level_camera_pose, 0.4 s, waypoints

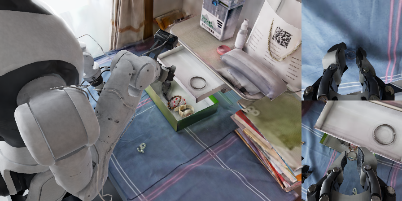R 65 650 677, 44 62 65, 82 2 -57, 20. L -173 902 767, 32 95 0, 42 -15 -89, 17. Camera 920, 1 77 64, 100 -1 0
R516663419544562565582502443020 L457725442532595500542485411017

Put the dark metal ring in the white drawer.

R526661430538560570586504450000 L456726443533595501543486411000
